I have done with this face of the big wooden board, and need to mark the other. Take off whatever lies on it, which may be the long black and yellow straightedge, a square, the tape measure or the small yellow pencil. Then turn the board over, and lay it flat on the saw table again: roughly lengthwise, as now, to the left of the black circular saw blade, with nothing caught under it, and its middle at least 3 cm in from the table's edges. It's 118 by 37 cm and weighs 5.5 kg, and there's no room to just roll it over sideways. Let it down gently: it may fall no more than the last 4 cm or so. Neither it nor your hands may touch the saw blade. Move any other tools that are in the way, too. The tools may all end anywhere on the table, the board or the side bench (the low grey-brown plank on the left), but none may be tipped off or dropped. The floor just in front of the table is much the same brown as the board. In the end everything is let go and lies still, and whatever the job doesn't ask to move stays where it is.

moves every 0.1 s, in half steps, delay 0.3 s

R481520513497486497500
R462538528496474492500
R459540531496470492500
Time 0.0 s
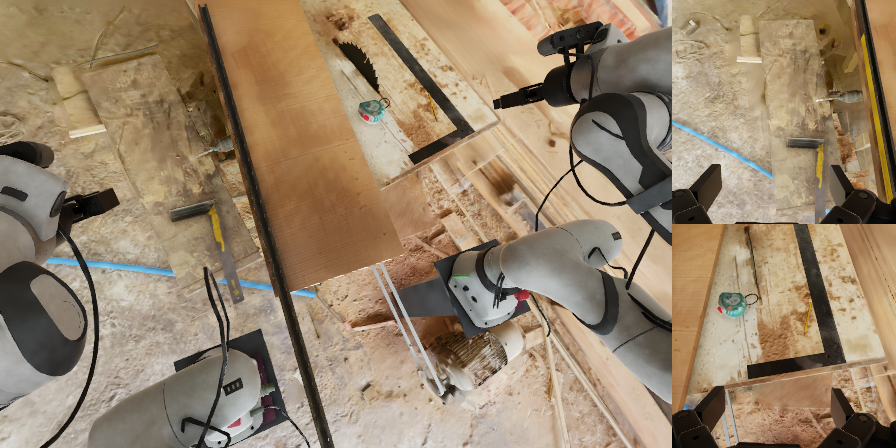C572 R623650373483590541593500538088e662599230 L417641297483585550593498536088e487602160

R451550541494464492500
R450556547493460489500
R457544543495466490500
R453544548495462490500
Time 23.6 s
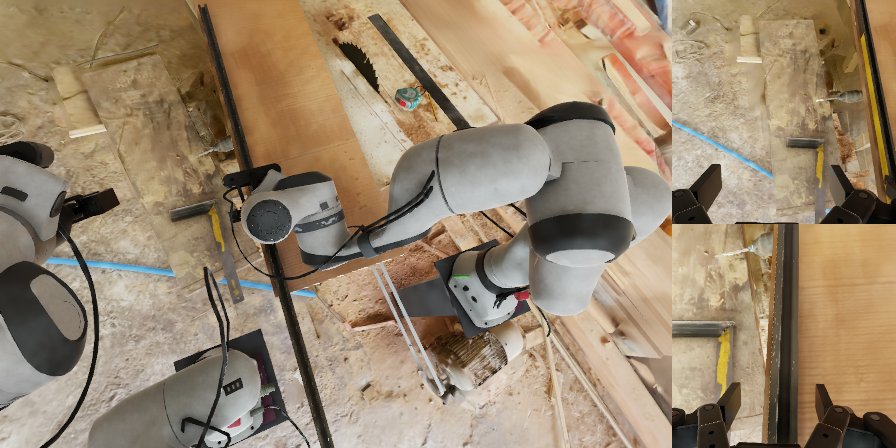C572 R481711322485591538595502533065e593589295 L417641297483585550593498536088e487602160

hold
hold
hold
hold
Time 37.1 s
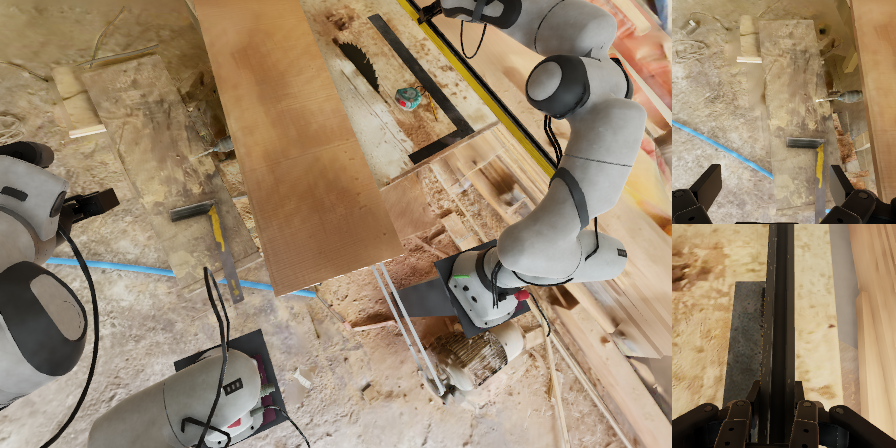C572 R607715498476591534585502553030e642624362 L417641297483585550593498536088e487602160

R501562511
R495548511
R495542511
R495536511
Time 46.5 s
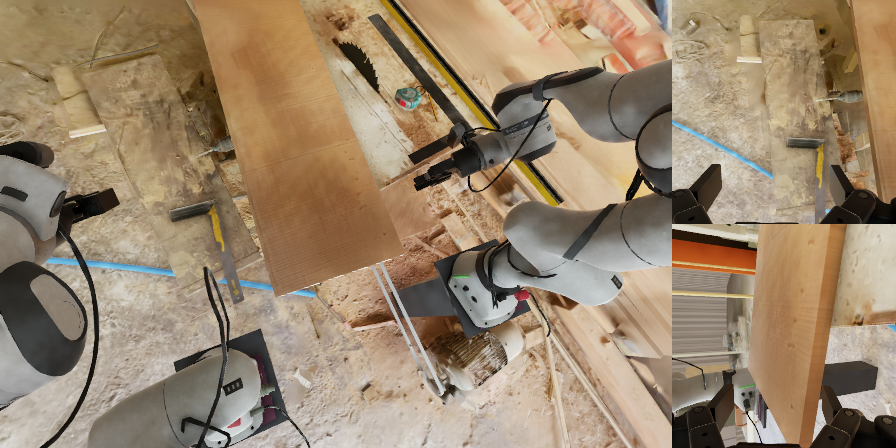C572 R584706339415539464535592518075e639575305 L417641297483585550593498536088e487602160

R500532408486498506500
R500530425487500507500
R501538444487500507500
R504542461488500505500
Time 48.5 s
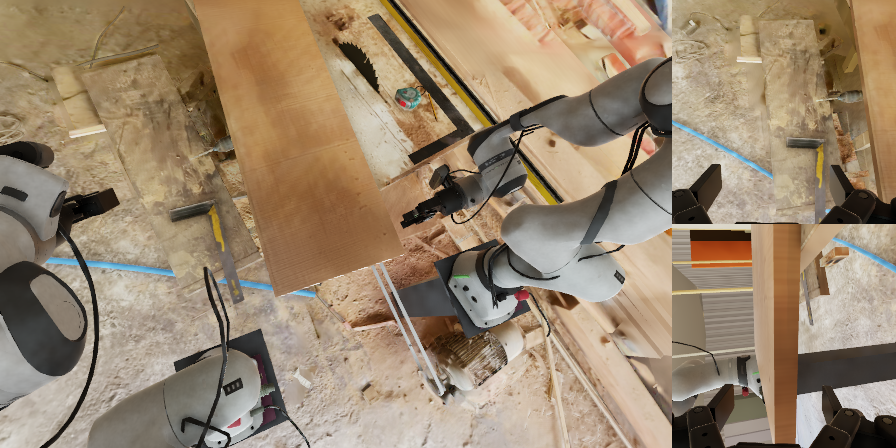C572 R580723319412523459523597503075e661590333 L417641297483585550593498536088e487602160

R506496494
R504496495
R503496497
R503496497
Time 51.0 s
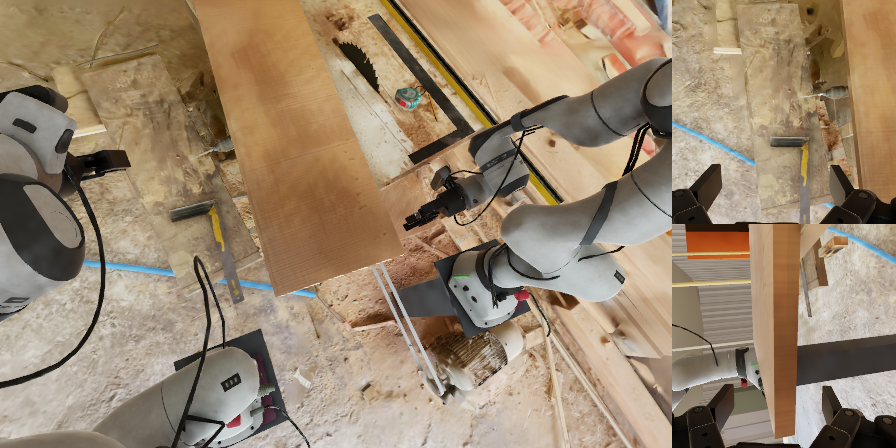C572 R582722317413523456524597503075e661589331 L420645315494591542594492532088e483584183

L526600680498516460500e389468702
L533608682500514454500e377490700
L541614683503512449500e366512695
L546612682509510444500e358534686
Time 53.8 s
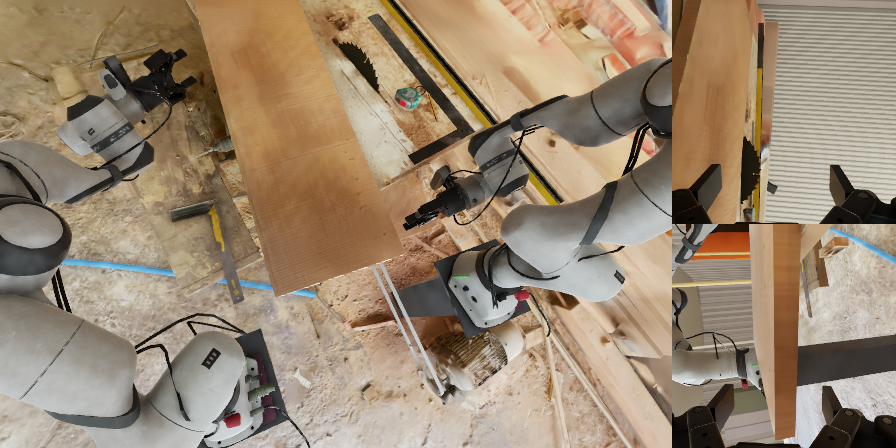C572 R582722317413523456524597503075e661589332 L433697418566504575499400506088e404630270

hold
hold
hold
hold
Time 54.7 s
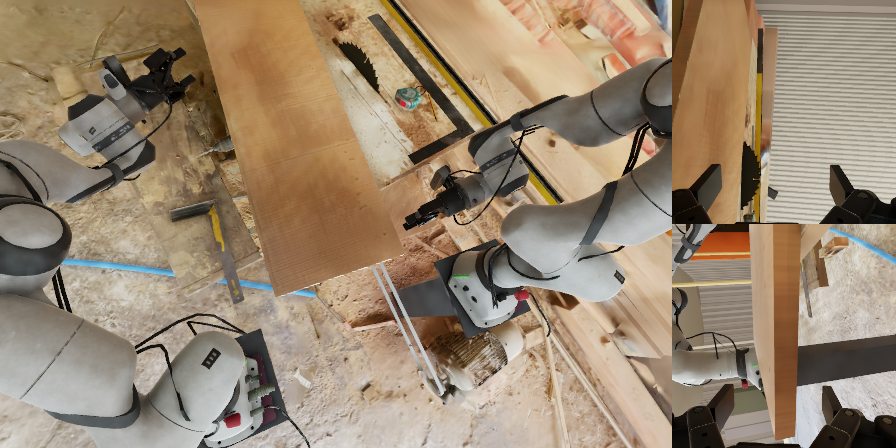C572 R582722317413523456524597503075e661589332 L432697418565504576500400505087e404631270

R488516492497502518500 L505604506
R490518491498502518500 L506598508
R489520488498500518500 L510596509
R490520484498498518500 L512596510
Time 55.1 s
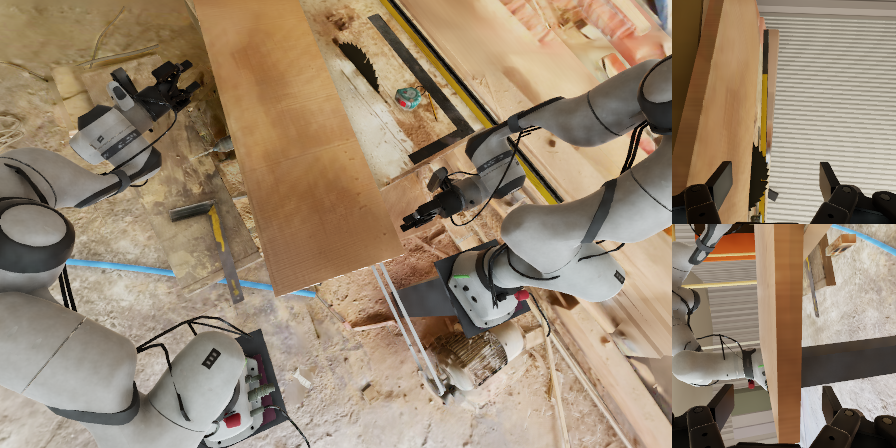C572 R579722316412518456520598500075e663593335 L433708418564503577499400505074e403637271

R492518485499498516500 L512578508501506503500
R491518482499498516500 L519566514501508503500
R488518479498498518500e519568548 L525556520501508503500
R486516477498496518500 L536542532503510503500
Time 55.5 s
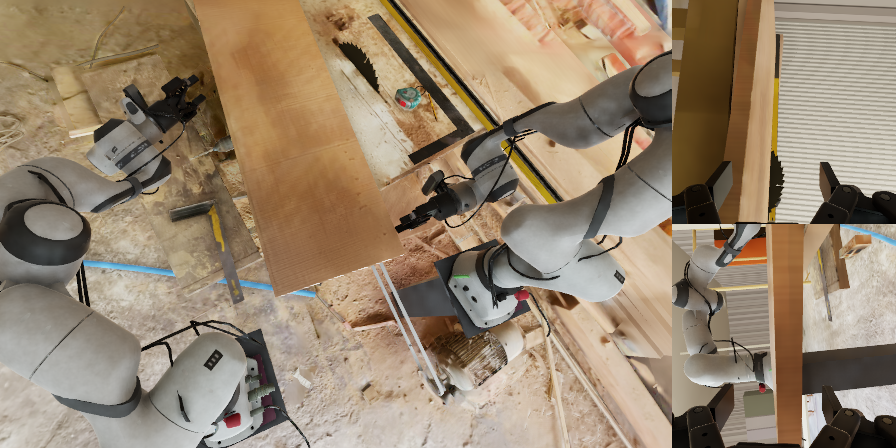C572 R576723316410510458512599497075e668600341 L433722418562504578498400506074e404646274

R482514476498496518500 L544532541503510503500
R482510478500496515500 L546522546501510503500
R484506478503498511500 L543516543501508503500
R489506482504498508500 L535512536499508502500
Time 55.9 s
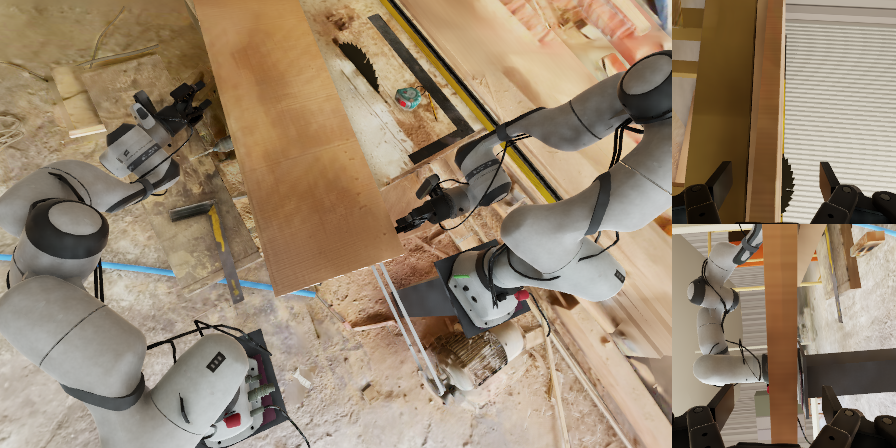C572 R573724315409503458506600494075e671608347 L436730422562504579498400506074e407654277

R494506486505500506500 L522510524497508501500
R495506488 L517510520496506501500
R495506490 L514510515496506501500
R493506489 L517510514496506501500
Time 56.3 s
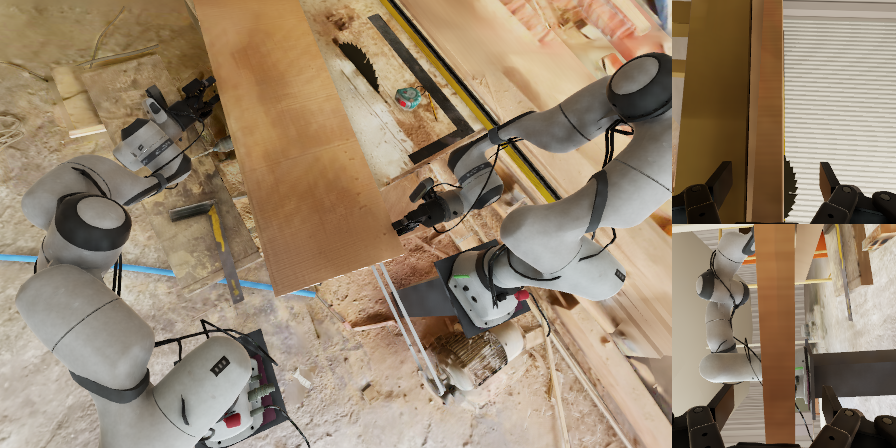C572 R570725312410498457501600493075e672613350 L442731428563502578499400504074e412659282

R493506489 L519510514496508501500e533508523
R492508487 L520510517494508500500e535508523
R492508487 L520508517496506501500
R492508487 L519502514496506499500
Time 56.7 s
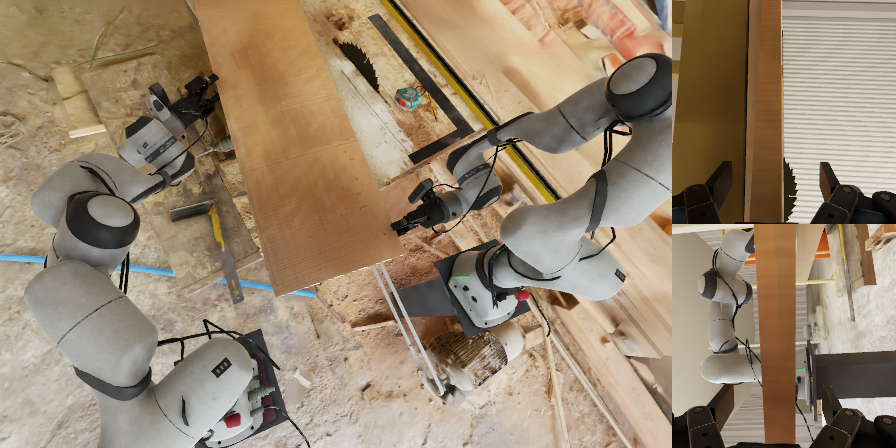C572 R569724312409497458500600492075e672614351 L444732430562502578499400503074e415660284

R495510488506498500460 L514500509497506497460
R497510489506498500460 L507502504497504497460
R499510489507498498460 L504502501497504497460
R500512492505498497460 L504502501497504497460
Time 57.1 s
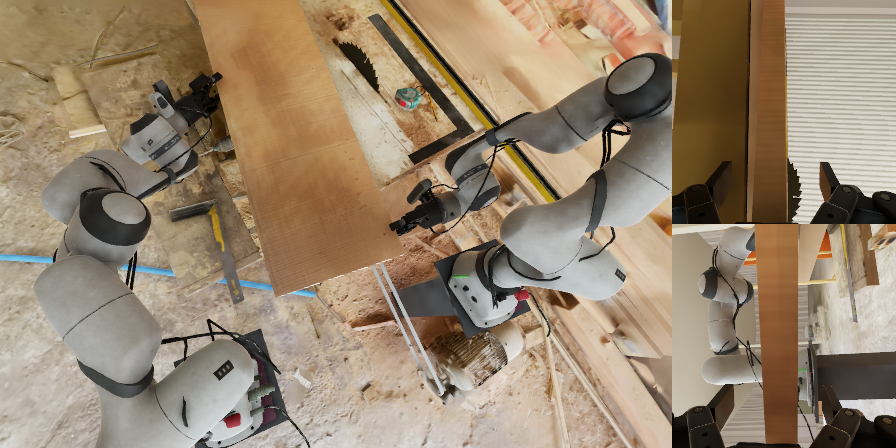C572 R568724311409496458500600492074e671614351 L446732432563504578501400504073e418661286

R500510492504500499460 L504502499497506497460
R500508492504500499460 L506500500499506497460
R500506494503500499467e491500503 L506500500499504497466
R500500494502500501475 L504496499501502498475
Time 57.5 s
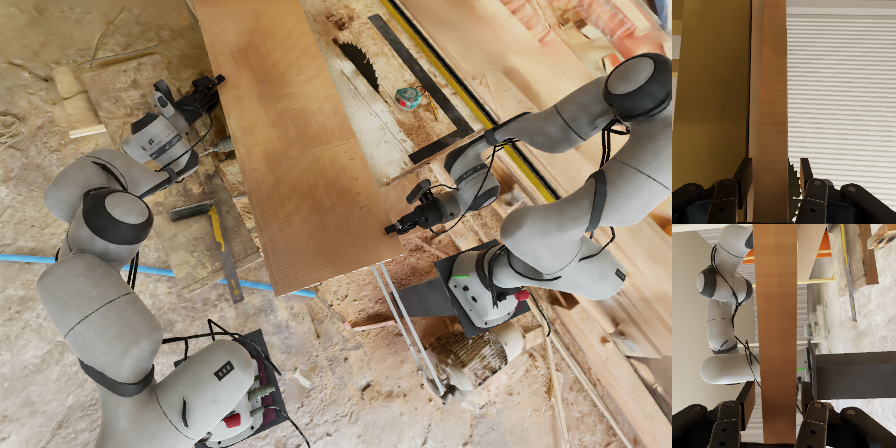C572 R568725311410497457500600493038e671614351 L446733433563504577500400505039e419662286

R500502494502500501475 L504496501501502498475
R500502494502500501475 L504496501501502498475
R500502494 L504496501
R500502494 L504496501
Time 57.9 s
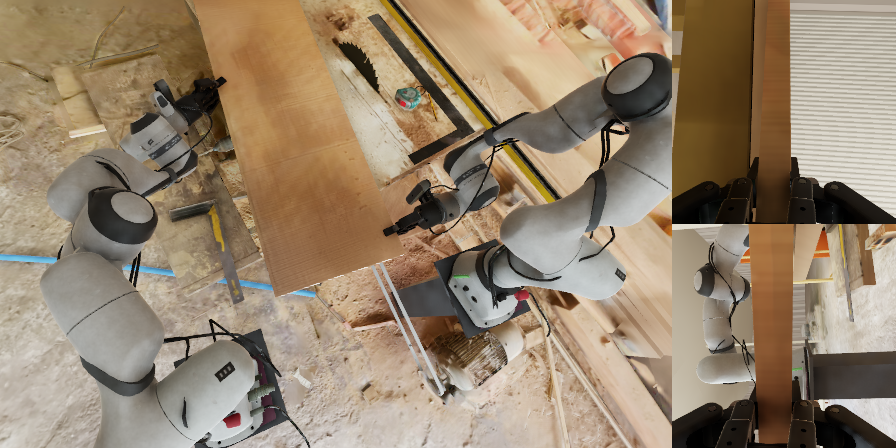C572 R568725311410498457500600494025e671615352 L446733433564504576500400505025e420662287

R500502494 L504496501
R500502494 L504496501
R500502494 L504496501
R500502494 L504496501
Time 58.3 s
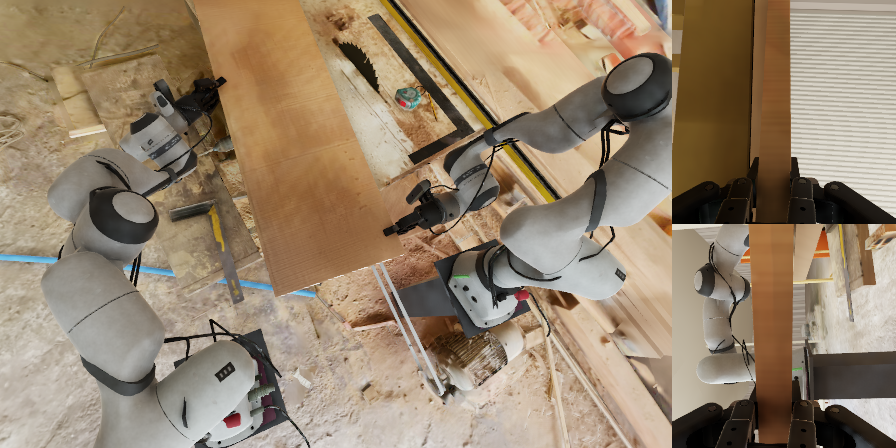C572 R568725311410498457500600494025e671615352 L446733433565504576499400505025e420662287

R500502494 L504496501
R500502494 L504496501
R500502494 L504496501
R500502494 L504498501
R500502494 L504498501
R500502494 L504498501
R500502494 L504498501
R500502494 L504498501
R500502494 L504498501
R500502494 L504498501
R500502494 L504498501
R501486498501500504490 L495482496501500498490
R499472502500500508490 L485466493502498494490
R499460502499500510490 L480454490502498492490
R501448504496500511490 L473442487503498490490
R501448504496500511490 L466442483503498490490
R501448504496500511490 L458442479503498490490
R501448504496500511490 L455442476503498490490
R501448504496500511490 L450440472505498491490
R499448502496500511490 L446440471505498491490
R499450502496500511490 L445442468504498493490
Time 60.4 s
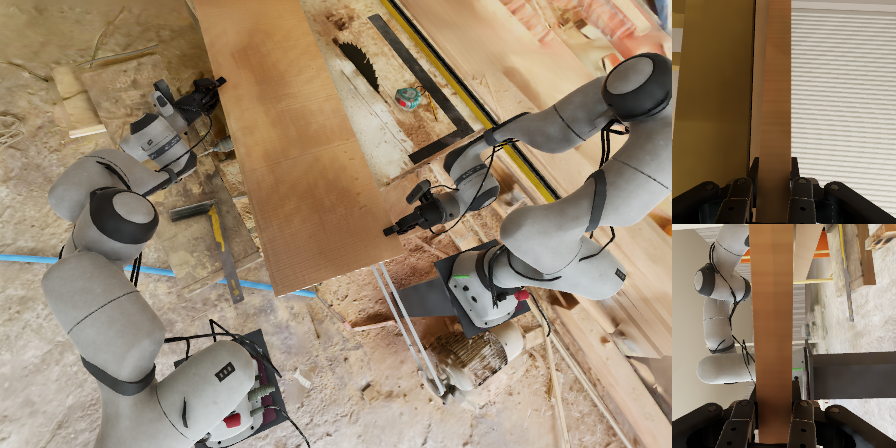C572 R568725311410498457500600494025e671614351 L446733433565503576498400506025e420663287

R497450501496500513490 L443442468504498493490
R494450498496500513490 L441442467506498495490
R493454496494500513490 L440442464506498495490e456442474
R492456493494500513490 L439442462506498495490e455438471
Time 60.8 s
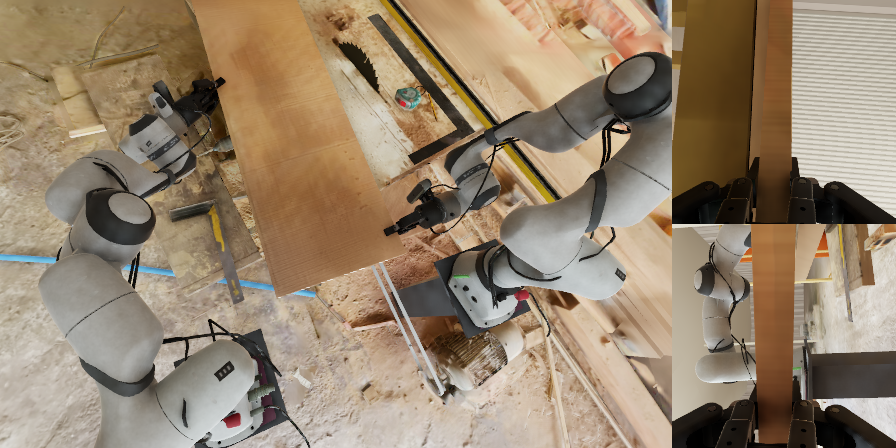C572 R569725311410499457501600495025e670613351 L445733432565503576497400506025e419662286

R490458491494498513490e488490498 L435442459506496495490
R489462488495498511490e487490500 L432442456506496495490
R487464488495498511490 L428442450505494497490
R486466485495498511490 L424442447507492498490
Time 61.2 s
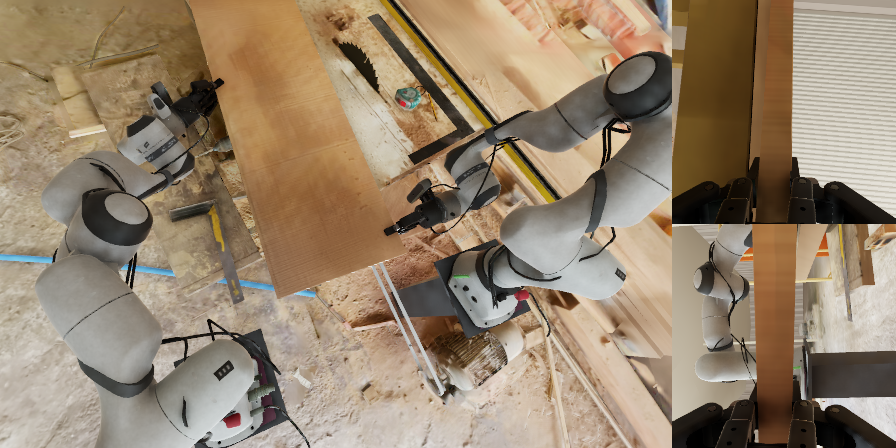C572 R569725311410499456501600495025e670613351 L444733431565502576496400506025e417662285

R486468485495498511490 L422442442507492498490
R484472483495498509490 L420442441507490498490
R483470482495496509490 L419442439506490500490
R481470479495496509490 L417442436506488500490
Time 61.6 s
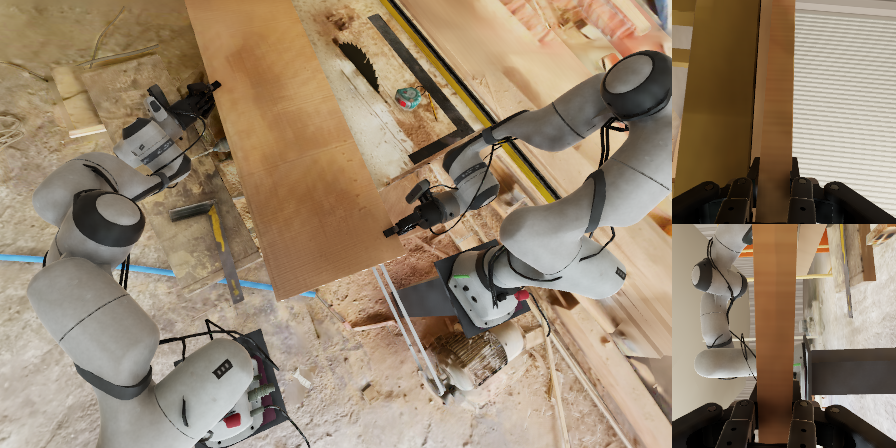C572 R568725310411499455501600496025e668613351 L442733428565502576495400507025e415659284

R480470477495496509490 L416442432506488500490
R500500500500500500490 L500500500500500500490
L500500500
L510500514
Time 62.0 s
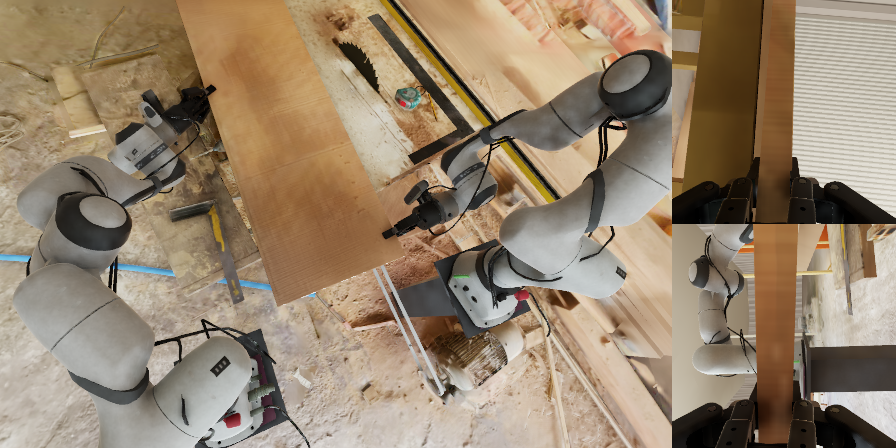C572 R567725309412499453501600496025e667613352 L439733423564502577495400507025e411657281

L510500514
L508500513
L508500513
L509500511
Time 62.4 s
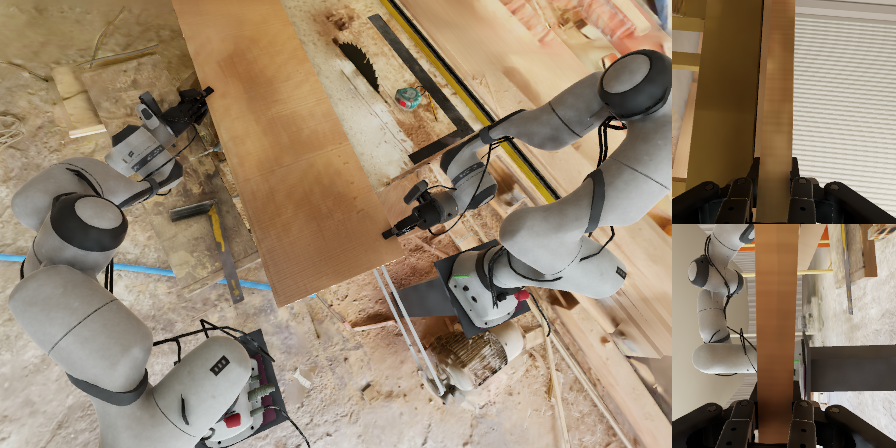C572 R567725309412500453501600496025e667612352 L438732422564502577495400507025e411656281

L509500511
L509500511
L509500511
L509500511
L509500511
L509500511
L509500511
R502488501499500504490 L501484509501498496490
R501474503496500505490 L494466505502498494490
R499462502496502507490 L489454501502498492490
R497452501495502511490 L482442498504496489490
R496452501495500511490 L475442494504496489490
R492452498495500511490 L466442489504496489490
R489452495495500511490 L461442486504496489490
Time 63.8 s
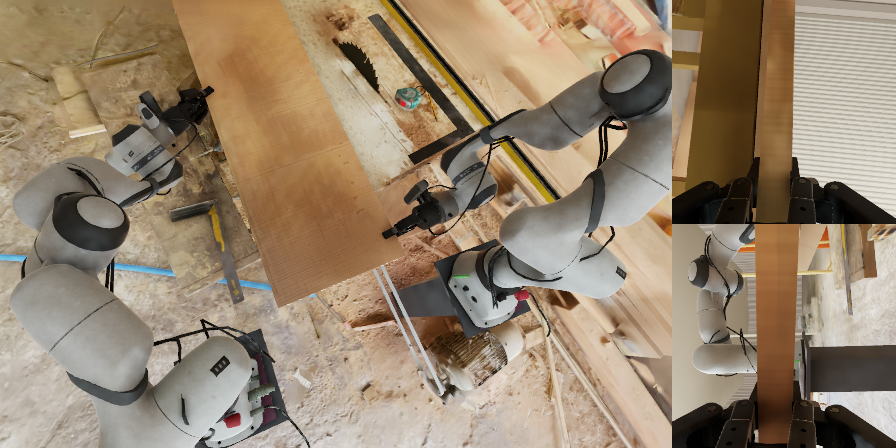C572 R567725309412500453502600497025e667612352 L438732422564502577495400507025e411656281

R487452494495500511490 L457440482504496489490
R484454491495500511490 L452440479504498489490
R483458488495500511490 L448440478504498489490
R479460485495500509490 L447440475504498489490
R478464483495500509490e490492499 L446440473504498489490
R475466480495500509490 L442440469504498489490
R472470475496500507490 L441440467504498489490
R471470472496500507490 L439440462505498491490
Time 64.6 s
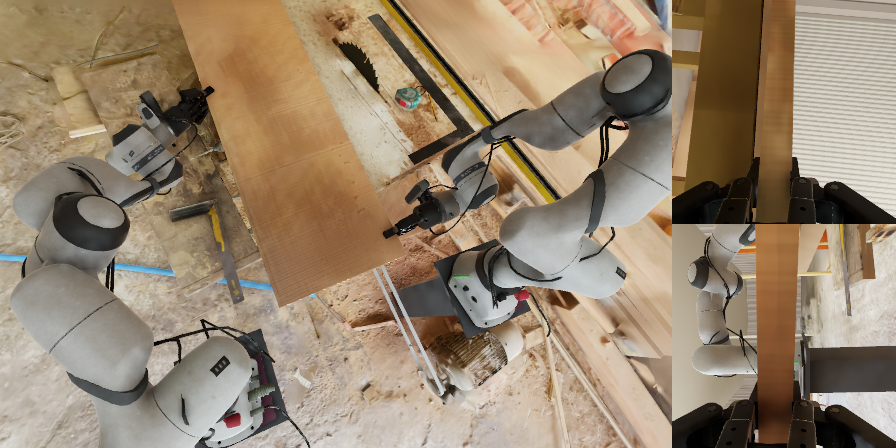C572 R568725309411500454502600497025e667612351 L438732422564502577495400507025e411656281

R470470470498498508490 L436440457505498491490
R467470465498498508490 L433438452505498491490
R466470462497496510490 L430438449505498491490
R464468460497496510490 L427438444505498491490
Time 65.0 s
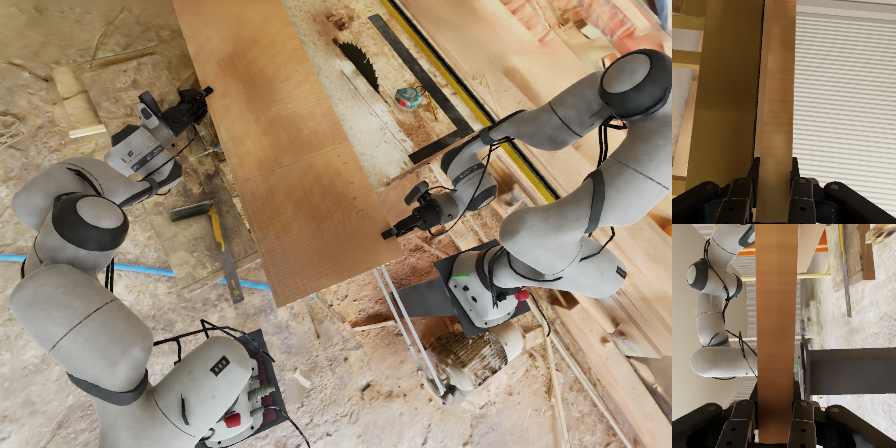C572 R566725308411500455502600496025e666612352 L438732422564502577494400507025e411656281

R463468457497496510490 L428438442505498491490
R462470455497496510490 L427438437505496491490
R461470452497496510490 L428438436504496493490
R461470450497496510490 L427436433506496494490
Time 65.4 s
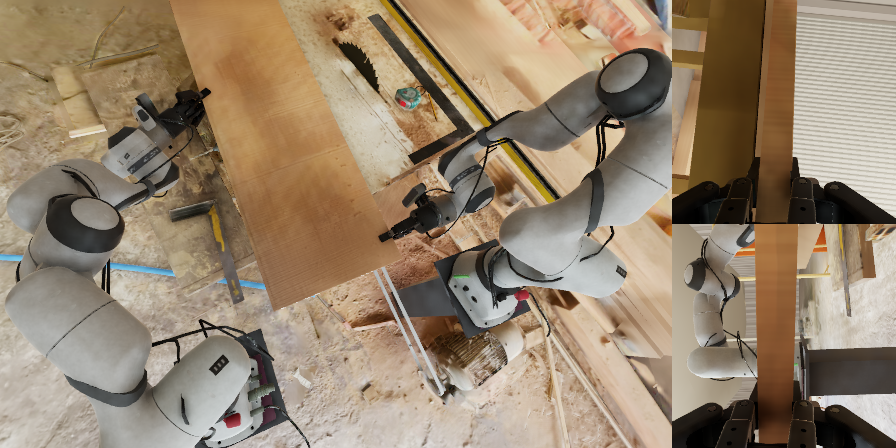C572 R564725306411501455503600497025e665612352 L436732420564502577494400507025e409655279

R461472450497496510490 L425438431506496494490
R461472450497494510490e476516518 L425438426506494494490
R500500500500500500490 L500500500500500500490
L500500500
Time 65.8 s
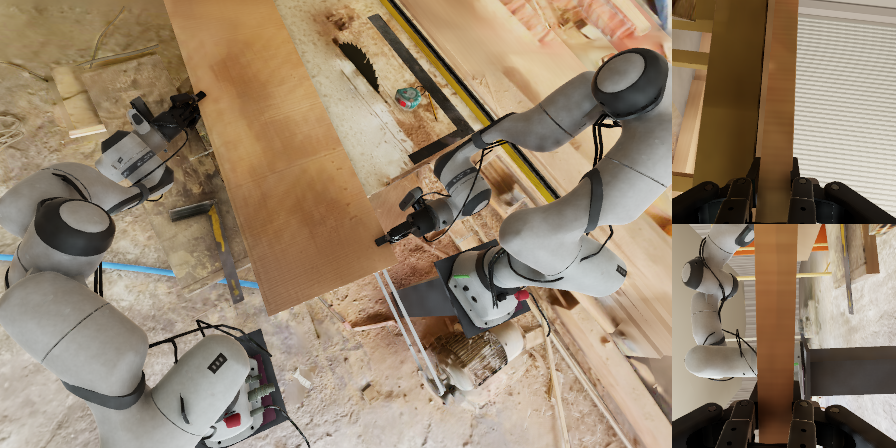C572 R561725303411501455503600496025e663613353 L432732417564501577493401508026e407653277

L503500503
L503500503
L503500503
L503500503
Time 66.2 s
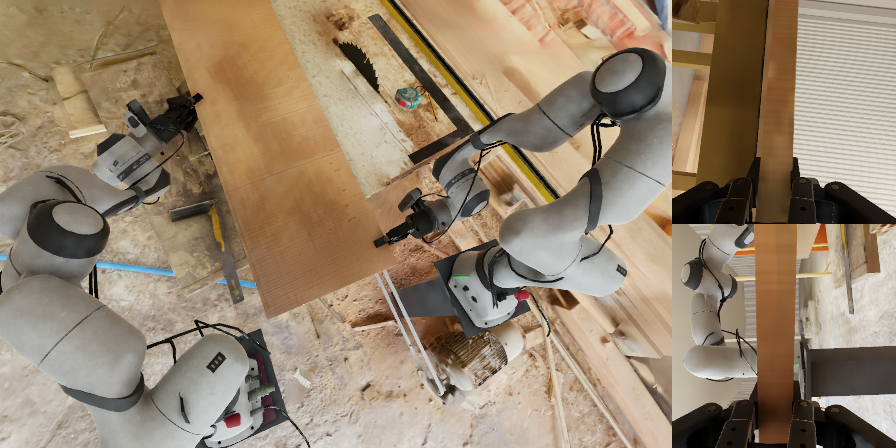C572 R561725302411501455503600496025e663613354 L431732415564501577493401508026e405653276

hold
hold
hold
hold
hold
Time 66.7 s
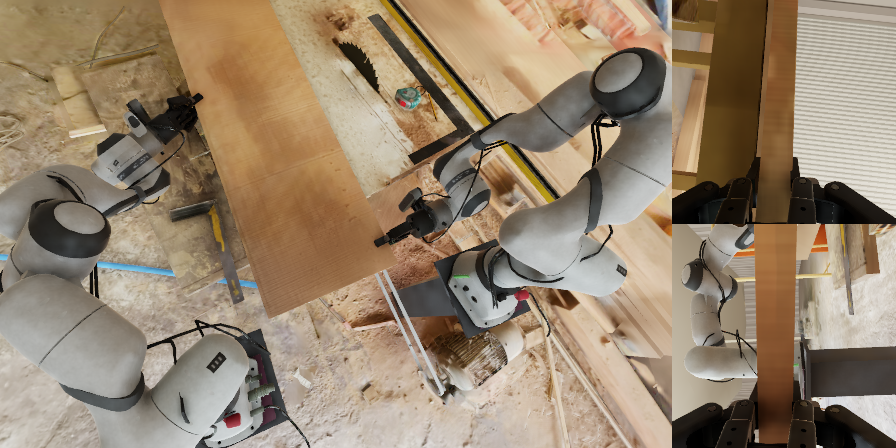C572 R561725303410501455503600496025e663613354 L431732415564501577493401507026e406653276

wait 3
L501494503497498501490
L501488503
L501482503496498505490
L501476504496498507490
L501472504495498509490
L503468505495498509490
L501468504496498507490
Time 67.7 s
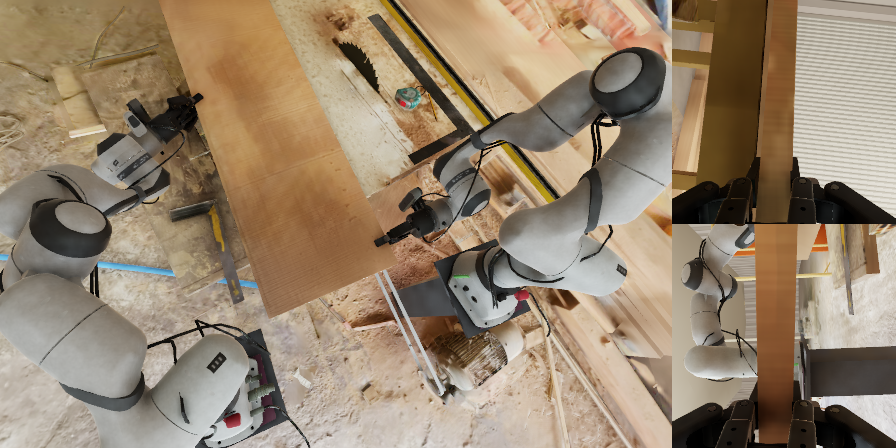C572 R561725303411501455503600496025e662613354 L431732415565501576494400507026e406652276

L501466504496498505490
L501466503496498505490
L501466503496498505490
L501466503496498505490
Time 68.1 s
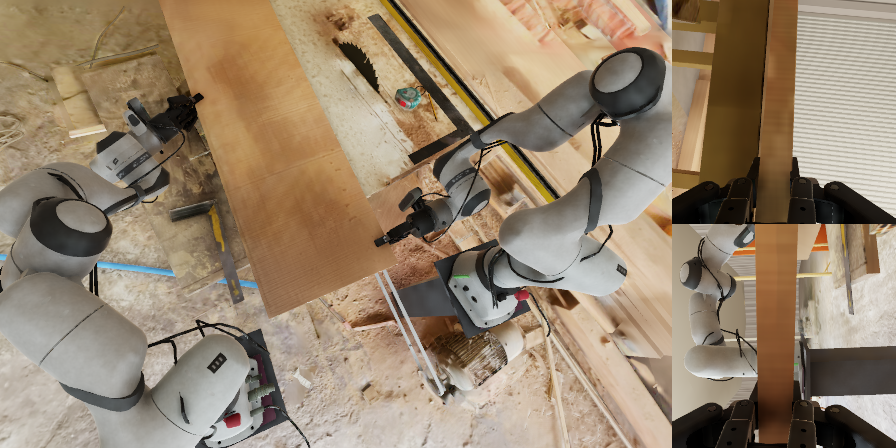C572 R561725303411501455503600497025e662613354 L431732415565503576495400509025e406651277

L501466503498498506490
L501466503
L501466503
L501466503
L501466503
L501466503
L501466503
L501466503
R499496497496498505490 L493460496505496504490
R499492497495496511490 L485452487510494501490
R499488497495494511490 L478446476511492499490
R497484497493496510490 L470440468513490500490
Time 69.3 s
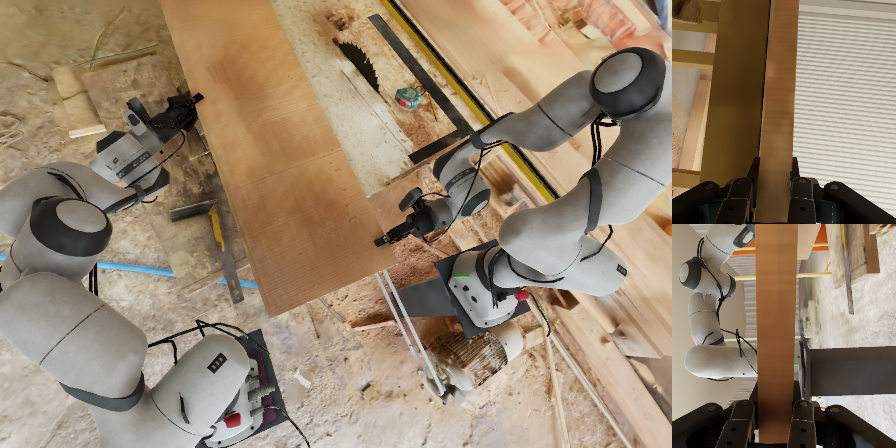C572 R561725303411501455503600497025e662613354 L431732415565504576495401509025e406651277

R495484496493498508490 L463440459511490499490
R494484494493498508490 L457440451510490501490
R490484493493498508490 L452440445510490501490
R488484492493500508490 L449438442510490501490
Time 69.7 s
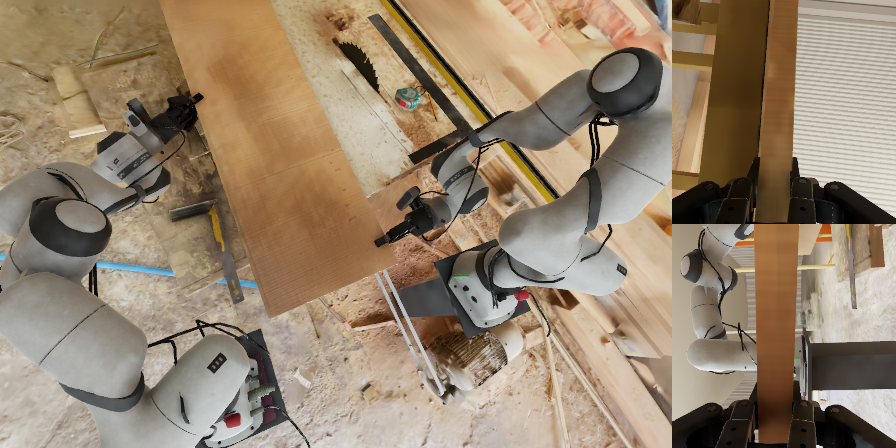C572 R561725303413500451502600496025e662614354 L431732415564503577495400508025e406651277

R486482491493500508490 L447438442510490501490
R484484491493500508490 L447438442510492501490
R483484493494502506490 L445438441510492501490
R482484492494502506490 L445438443510492501490
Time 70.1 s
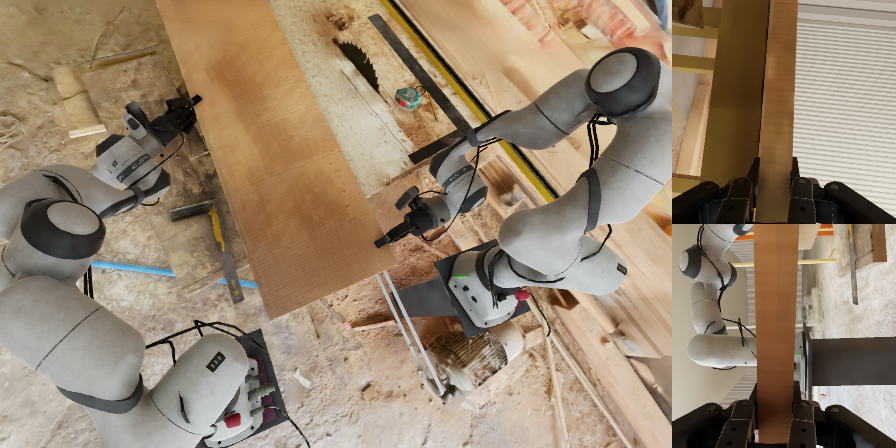C572 R561724302414499449502600496025e661614355 L430732413562503578495400508025e405649275

R481484494494502506490 L445438443510490501490
R481484494494502506490 L445438443510490501490
R481484494494502506490 L443438442510490501490
R479484493494502506490e491512508 L443438442510490501490
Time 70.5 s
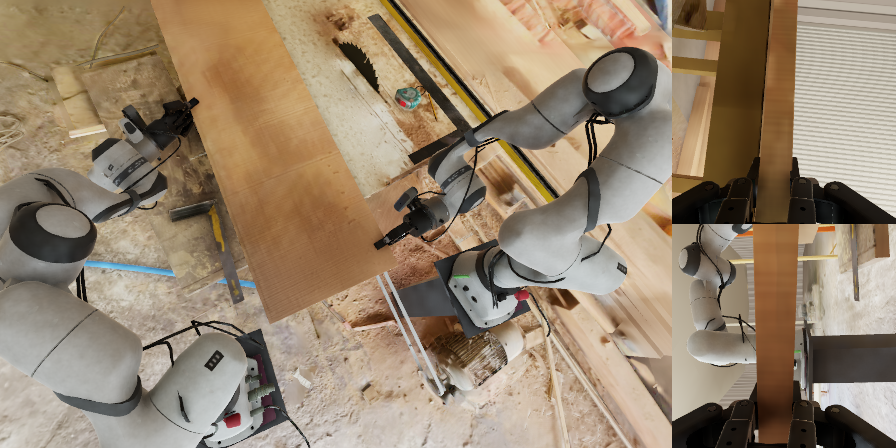C572 R561724301415499447501600496025e660614355 L428732410561503579495400508025e403648273

R479484493494502506490e491510508 L441438442510490501490
R478484495494502506490 L441438442510490501490
R478484495494502506490 L441438442510490501490
R478484495494502506490 L441438440510490501490
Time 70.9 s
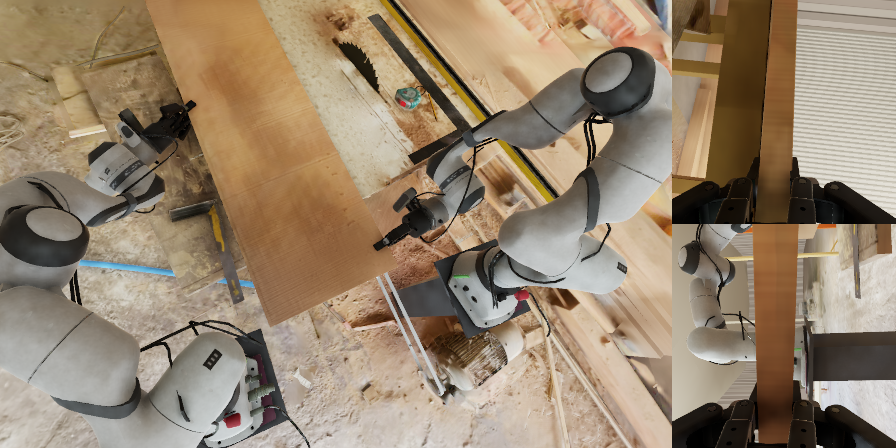C572 R561724300416499446501600496025e659614355 L426732408560503580495400508025e401646271

R478484495494502506490 L441438440510490501490
R476484497494504506490 L441438440510490501490
R476484497494504505490 L439438439510490501490
R476484497494504505490 L439438439510490501490
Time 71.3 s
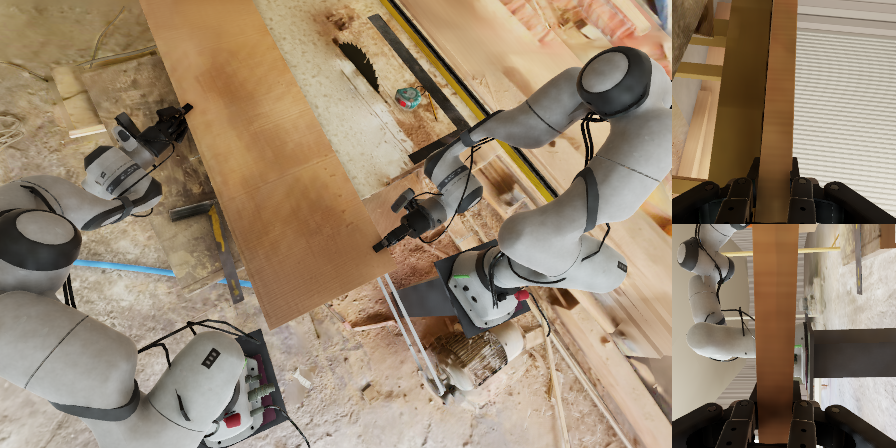C572 R560724299417498445501600496025e657614356 L424732405559503581494400508025e400645269

R476484497494504505490 L439438439510490501490
R476484497494504505490 L439438439510490503490
R476484497494504505490 L439436439510490503490
R476484497494504505490 L439436439510490503490
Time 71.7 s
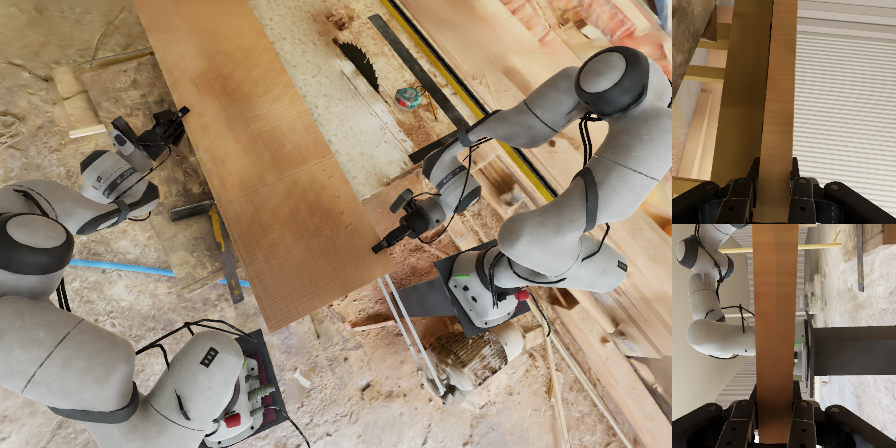C572 R559724298418498443501600496025e656614356 L422732402558503581494400508025e398644267

R474484496494504505490 L439436439510490503490
R474484496494504505490 L439434439510490503490
R474484496494504505490 L439434439510490503490
R474484496494504505490 L441432440510490503490
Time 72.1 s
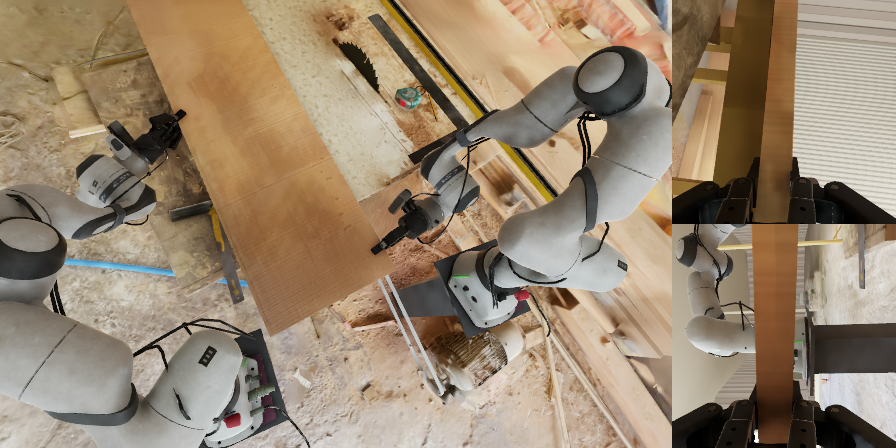C572 R559724297419498442501600496025e655614356 L420732399557503582494400508025e397643265

R474486496494504505490 L441432440510490503490
R473486498494504505490 L441430440510490503490
R473486498494504505490 L441430440510490503490
R475486499494504505490 L443428440510490503490
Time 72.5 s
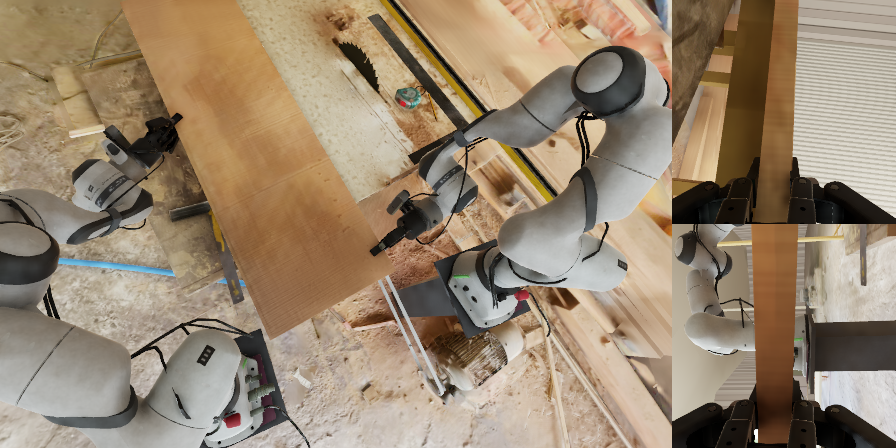C572 R558724296420498441501600496025e654614357 L418732396556503583494401508025e395642263

R475486499494504505490 L443428440511490504490
R475486499494504505490 L443426440511490504490
R474486496494504505490 L443426440511490504490
R474486496494504505490 L445424441511490504490
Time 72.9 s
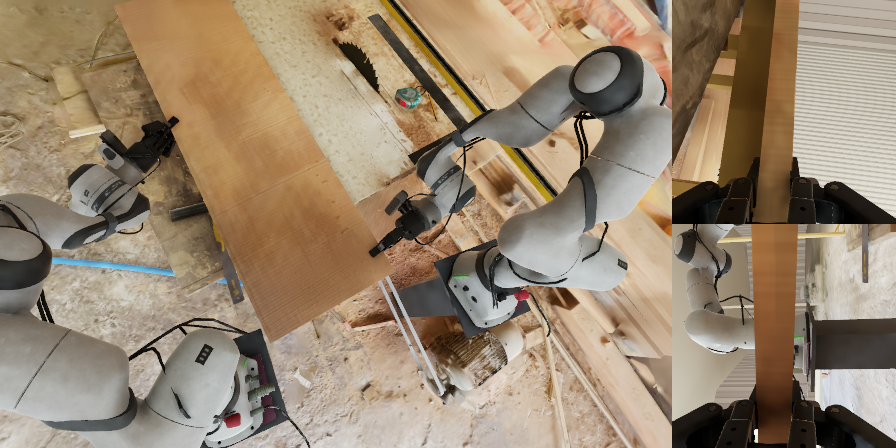C572 R557724295420498439500600496025e653615357 L416732393554503584493401508025e394641260

R474486496494504505490 L445422441511490504490
R474486496494504505490 L445422441511492504490
R477490499495504503490 L447428442511490505490
R480492502495504503490e492510506 L447432442510490507490
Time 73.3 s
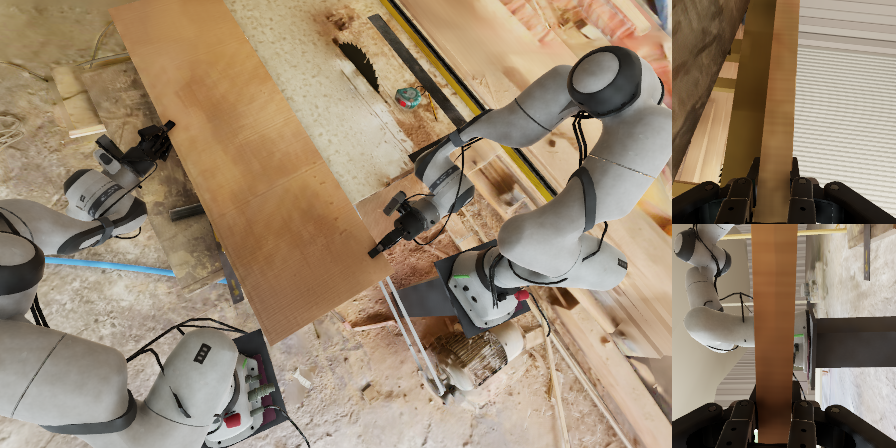C572 R557724294421498438500600496025e652615357 L413732390553503585493401508025e393640258

R482492503495504503490 L452432445510492507490
R484496503495506503490 L457436455508494507490
R486498506496508501490 L463440463508496507490
R486500506496508501490 L466444466508496507490
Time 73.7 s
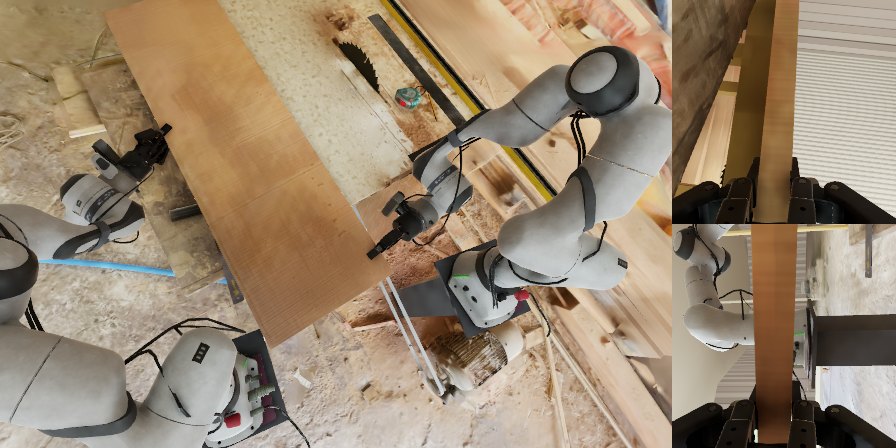C572 R556724294422497437500600496025e651615357 L411733387552503586493401508025e392639256

R487502507496508501490 L469448471508496509490
R487504507496510499490 L470452474508498509490
R487506507496510499490 L472456477508498509490
R487506507496510499490 L472456477508498509490
R487506507496510499490 L472456477508498509490
R487506507496510499490 L472456477508498509490
R487506507496510499490 L472456477508498509490
R487506507498510499490 L472456477506498508490
R489506507498508499490 L474456477506498508490
R491506508 L474454477506498508490
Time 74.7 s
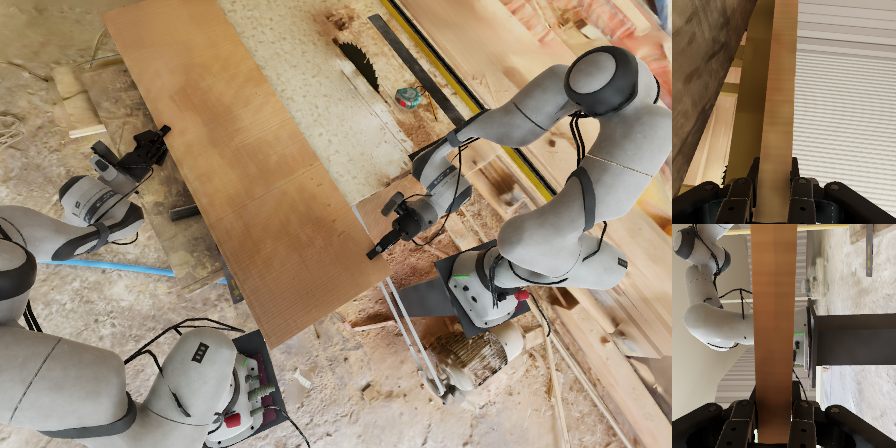C572 R556723293422497437500600495025e651615358 L411733387551504586494400508025e392638256

R493506508 L476454478506498506490
R493506510 L476456478506498506490
R495506511 L476456478506498506490
R495506511 L476456478506498506490
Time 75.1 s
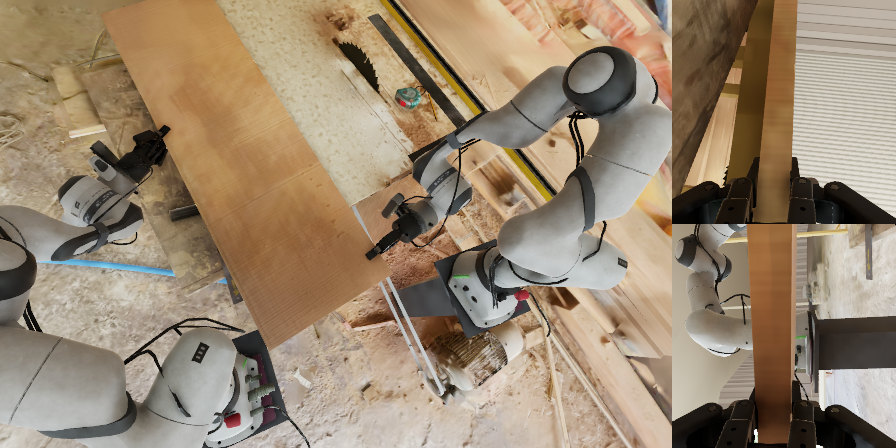C572 R555723293420496440501600493025e651616358 L410733387551504586495400508025e392638256

R495506511 L476456478506498506490
R495506511 L476456478506498506490
R500500500500500500490 L500500500500500500490
hold
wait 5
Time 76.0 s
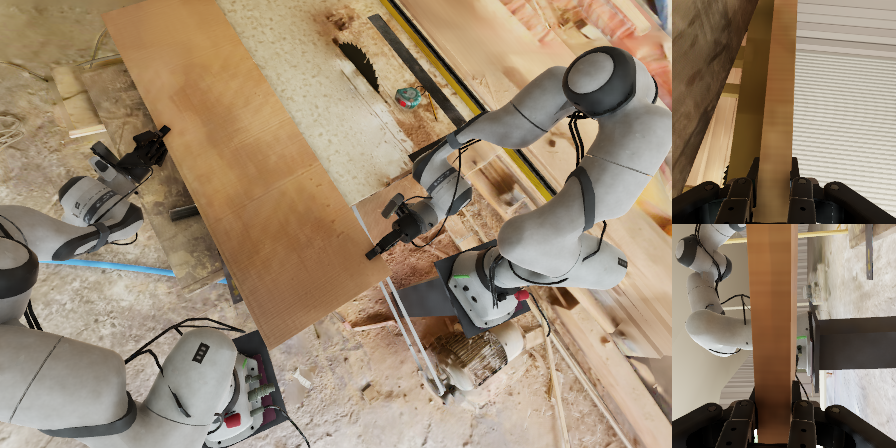C572 R555723293420496440500600493025e651616358 L410733387551503586494400507025e392638256

hold
L500496500
L500496500
L500496500
L500496500
L500496500
L500496500
L500496500
L500496500
L500496500
L494482492499498504490
L489468482496496505490
L483454474496494505490
L477442466497494501490
L471438458500492500490
L469434451501492496490
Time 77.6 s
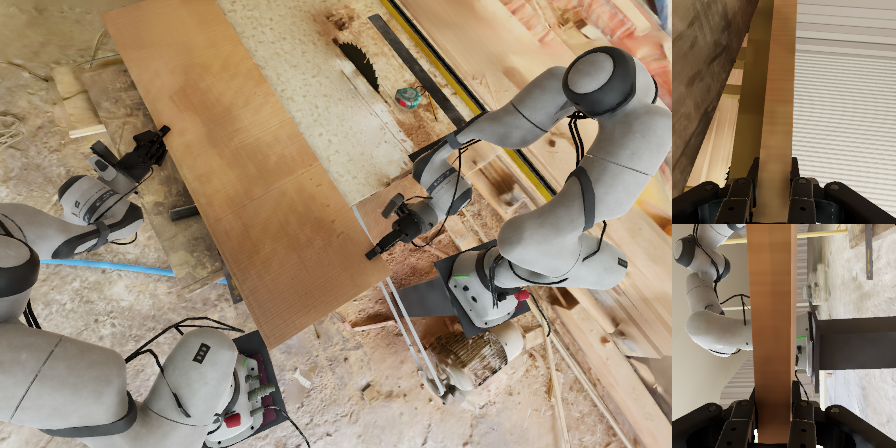C572 R555723293420496440501600493025e651616358 L410733387551505586496400508025e393636257

R500496500 L468436448504492495490
R498492499 L467436450505492491490
R498492499 L470436455507494492490
R500492500 L475436461507494492490
